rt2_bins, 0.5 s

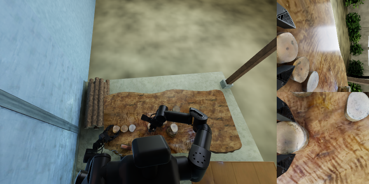R 308 -98 52, 4 8 -100, 89 -46 0, 69. L 320 241 21, 66 -67 -34, -71 -71 0, 81. Camera 68 45 1310, 44 -3 -90, -6 -100 0

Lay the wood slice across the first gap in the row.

0 150 156 187 150 113 114 121 126 109 179 139 118 131 10
